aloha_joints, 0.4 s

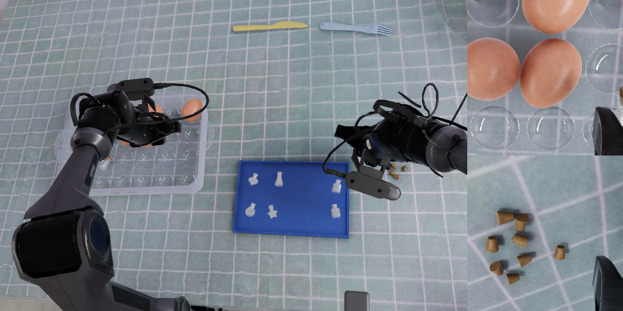R joints 41 104 -63 -10 33 -113, 318 -56 51, 29 12 -95, 30 93 21, 13. L joints 7 92 -63 1 48 7, 350 358 71, 24 1 -97, 5 -100 0, 19. Camera -30 7 863, 38 21 -90, 6 -98 -21
[0.130, 1.612, -1.107, 0.023, 0.835, 0.120, 0.19, 0.715, 1.809, -1.103, -0.178, 0.570, -1.972, 0.13]

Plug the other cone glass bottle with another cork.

[0.126, 1.652, -1.030, 0.039, 0.838, 0.117, 0.13, 0.593, 1.959, -1.377, -0.024, 0.928, -2.035, 0.13]
